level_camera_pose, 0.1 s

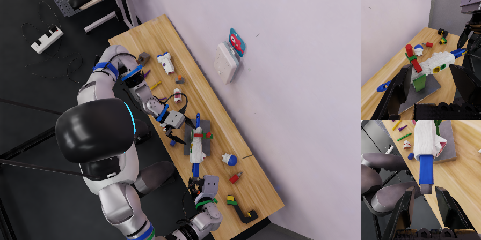R 55 960 47, -25 66 71, 92 38 -2, 33. L 31 904 199, 77 41 -49, -54 0 -84, 60. Camera 1067, 0 96 27, 100 0 0
R514740262475566571592538498033 L508726300577541451446500416060

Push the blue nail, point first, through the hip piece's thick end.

R514741260476565572592539496033
